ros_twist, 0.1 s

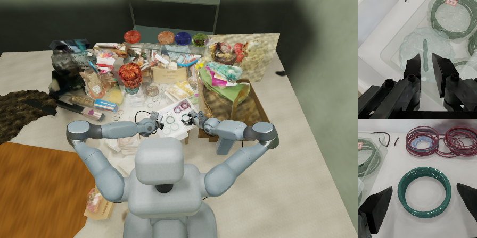R 571 -143 351, 61 49 -63, 62 -78 0, 81. L 517 33 365, 50 -24 -83, -42 -91 0, 15. Camera -195 -47 1625, 51 -3 -86, -6 -100 0

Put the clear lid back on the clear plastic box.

right_twist: {linear: {x: -0.009, y: -0.007, z: 0.114}, angular: {x: -0.28, y: 0.41, z: -0.26}}
right_gripper: {position: 0.082}
left_twist: {linear: {x: -0.071, y: 0.006, z: 0.181}, angular: {x: -0.04, y: -0.07, z: 0.02}}
left_gripper: {position: 0.016}
